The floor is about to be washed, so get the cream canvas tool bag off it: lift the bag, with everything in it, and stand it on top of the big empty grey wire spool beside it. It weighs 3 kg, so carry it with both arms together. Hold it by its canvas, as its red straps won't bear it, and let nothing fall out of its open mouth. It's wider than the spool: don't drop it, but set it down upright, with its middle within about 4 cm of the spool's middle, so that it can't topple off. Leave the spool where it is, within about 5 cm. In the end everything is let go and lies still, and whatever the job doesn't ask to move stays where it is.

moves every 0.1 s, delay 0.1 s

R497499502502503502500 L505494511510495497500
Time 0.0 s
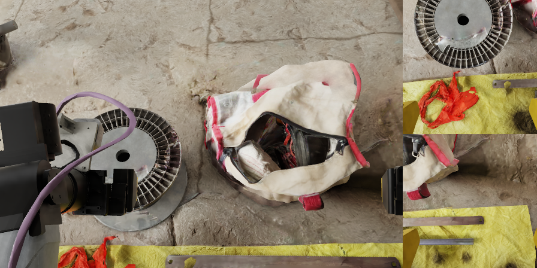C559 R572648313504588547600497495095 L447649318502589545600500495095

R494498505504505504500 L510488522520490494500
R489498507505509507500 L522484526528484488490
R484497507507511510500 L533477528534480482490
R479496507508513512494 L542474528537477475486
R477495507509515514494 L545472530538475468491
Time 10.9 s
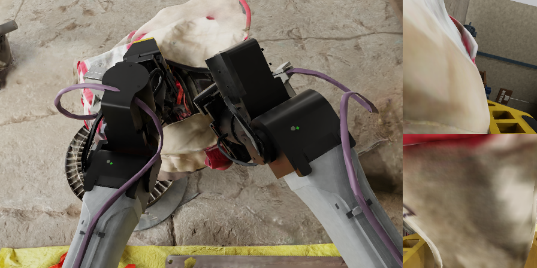C559 R491641340468576557553564445057 L464627369500511599475404511011

R455520527509512500490 L441489491515493496491
R459520529509513500490 L445488493516493496491
R468522531509513499490 L453488497517493496491
R475525532509513498490 L459489499518493496491
R487519533510514499490 L468489501518493496491
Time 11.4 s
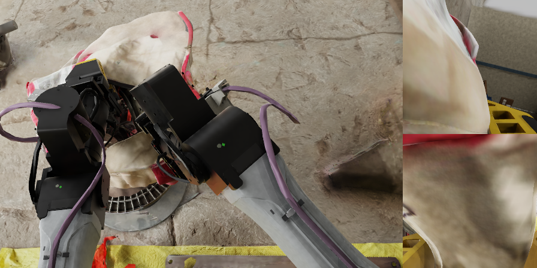C559 R473646337464575555555565448057 L445632364495513599476404511011

R495513532511515500490 L474489503518493496491
R503516533511516501490 L482493505517494496491
R507519534510516501490 L487497505517494496491
R511523533509517500490 L490500506515494496491
R514523532509517499490 L491500506515494495491
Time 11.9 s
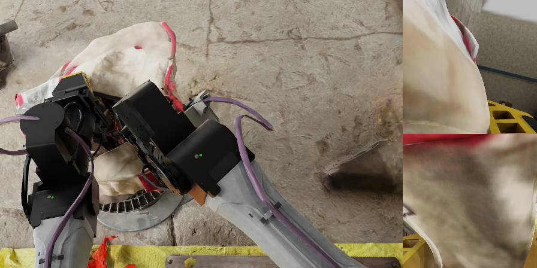C559 R468653337463576554557564449057 L439640363493513599474404511011

R516527530509518497490 L490502506514494495491
R517533529509518495490 L489506506513493494490
R522542524505518491490 L488515505509493493490
R526554519500518487490 L487526505504492492490
R528555514496517485490 L486536505499491490490
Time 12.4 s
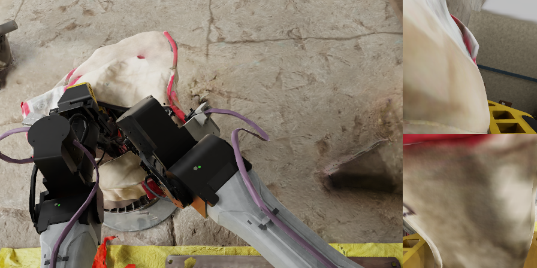C559 R468657337464574556557565450057 L439643363494511599474404509011

R530557509492515484490 L485545505494490490490
R530556509492514484490 L485546506493489490490
R530555508491514485490 L485547506493489490490
R529555508491514485490 L485547506493489490490
R529555508491514485490 L485547506493489490490
R529555508491514485490 L485547506493490490490
R530555508491514485490 L485547506493490490490
R530555509491515485490 L485547506493490490490
R529554508492514485490 L485547506493490490490
R528553508492514485490 L485547506493490490490
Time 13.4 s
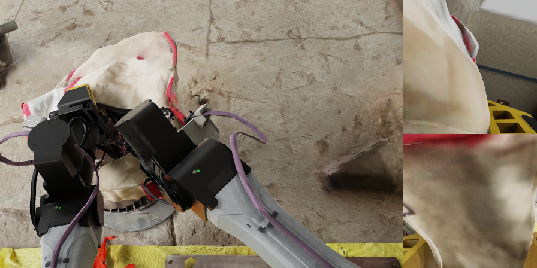C559 R468658336464574557557566451057 L439644362494510599474404508011

R528552507491514485490 L485547506493489490490
R528552507491513485490 L485547507492489490490
R528552508491513485490 L484547506492489490490
R526551506491512486490 L485545506492489490490
R526551506491512486490 L485546506492489490490
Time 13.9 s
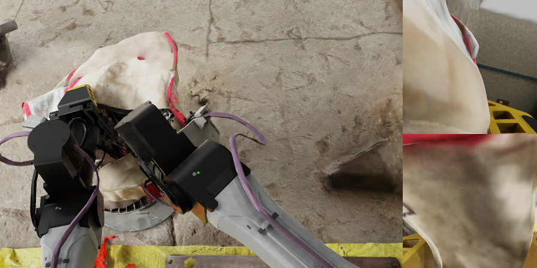C559 R468658336464574558557566451057 L439644362494509599474404507011

R524547502490512487490 L486549504490490492490
R521543498489511489490 L488552503487491493490
R520540496489510490490 L489555501485492493490
R519538494488510490490 L491556500483493494490
R519538494488510490490 L491557500483493494490
R520538495488510490490 L490557500483493494490
R521538496488511490490 L490557500483493494524
R521538496488511490490 L491556500483493494524
R521538496488511491490 L490558501483492493518
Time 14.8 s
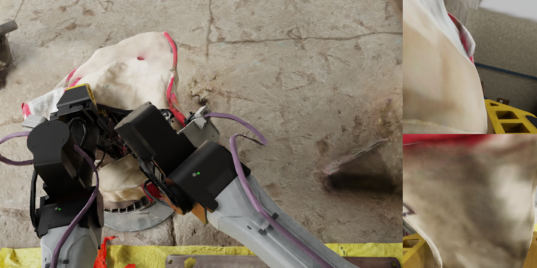C559 R468658336465574558558566451057 L439642362495508600475403506024

R521538496488512491490 L488566503481491491500
R521538496488512491490 L489565503481491491500
R520538495488511491490 L489564503481491492500
R519537494488511492490 L487562503482491493500
R519537494488511492490 L484560501481491495500
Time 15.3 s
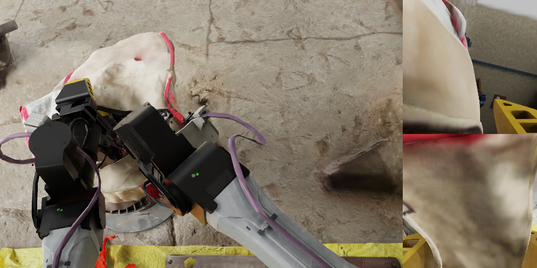C559 R467658336465573558558566452057 L441642362496506600473404504034

R519537494488511492490 L485559499480491496500
R519537494488511492490 L488557498480493497500
R520537495488511492490 L489556497479494497500
R520537495487511492490 L490556497479495497500
R520537495487511492490 L491556497479495497500
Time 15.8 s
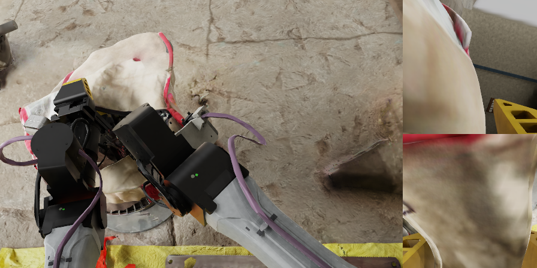C559 R467658336465573558559566453057 L439642363493504600471404502034

R520537495487511492490 L492555497480495497500
R520537495487511492490 L492555497480495497500
R520537495487511492490 L492555497479496497500
R520537495487511492490 L492555497479496496500
R520537495487511492490 L492555497479496496500
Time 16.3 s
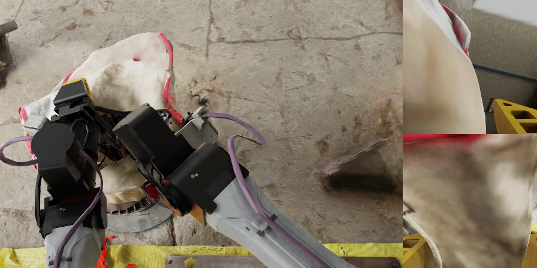C559 R467658336465573558559566453057 L439642363493504600472404501034

R520537495487511492490 L492555497479496496500
R520537495487511492490 L492555497479496496500
R515534493488509493518 L492524495486497501500
R510530491488507494518 L493494493493498505500
R512530489488507494516 L492493493493497505500
R514530488487507493500 L494493493493498504500
R518527486487507493500 L495491489495498503500
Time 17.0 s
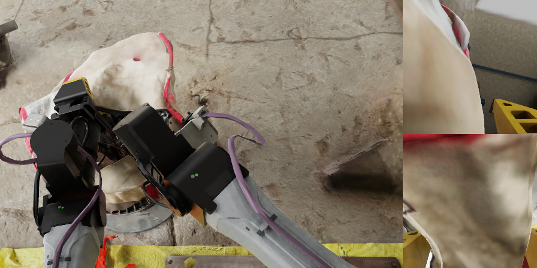C559 R467658336465573558558566453073 L439643363493507600473404505034

R520524482487507492500 L495490485496498503500
R525518476486507492500 L496489478496498503500
R529511470486507491500 L495488472496497503500
R533498465487507492500 L495489464495497502500
R534489463488507493500 L496488457495497501500
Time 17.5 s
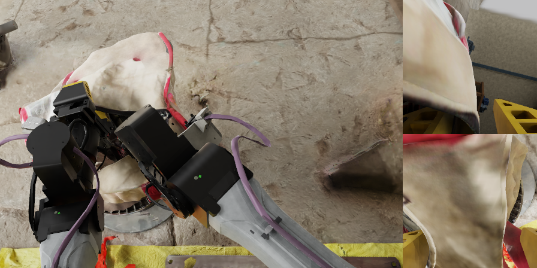C559 R469657333466575557560564452073 L440642359494510599474404508034

R538483465491506495500 L494483452496498501500
R542482468493506496500 L493479450496499500500
R546486472493505495500 L490470452497499500500
R547490476493504495500 L489470457495500499500
R544498481493504494500 L488465466496500499500
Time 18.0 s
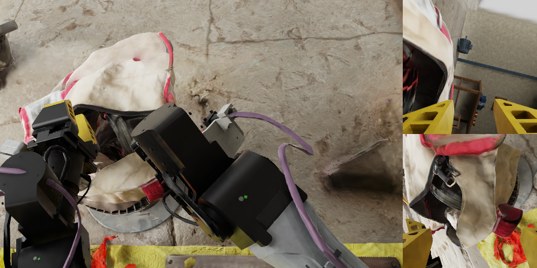C559 R477639324461569561557570457073 L438632343494509599474404507034

R540503485492504494500 L489462471498501499500
R530511488491503494500 L493469478499501500500
R521518490489503494500 L496475482499501501500
R514524491487503494500 L498487487
R511527491487503494500 L498494489497499500500
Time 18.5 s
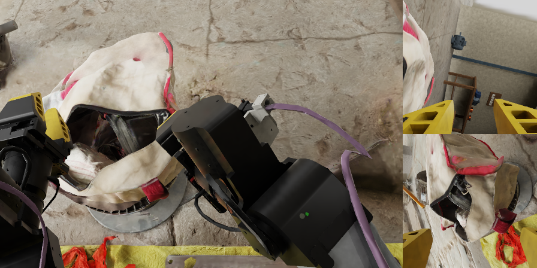C559 R487629322459564565556574463073 L435617336497505600474404504034

R511527490487504494500 L496499491497497500500
R511527491487504494500 L495500491497497500500
R511527491486504495500 L495499491497496500500
R511527491486505495500 L495499491497496500500
R510526491487505495500 L496498492498497500500
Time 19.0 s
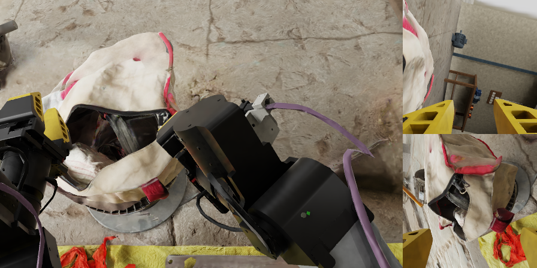C559 R487630321460565564557573462073 L435617336498506600473404505034

R508523492489504495500 L496497493499497501500
R506519494491503496500 L498498495
R504515496494502496500 L499499498
R502511498496501497500 L498501499
R501506499 L499501500
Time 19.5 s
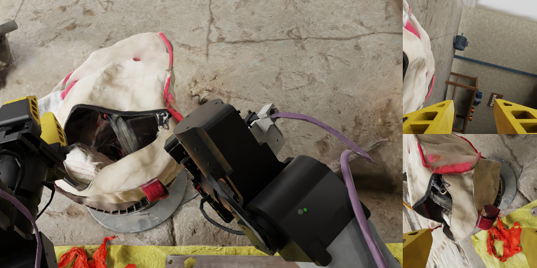C559 R489635319464572559557567453073 L434617334496508600474404506034

R500503500
hold
hold
hold
hold
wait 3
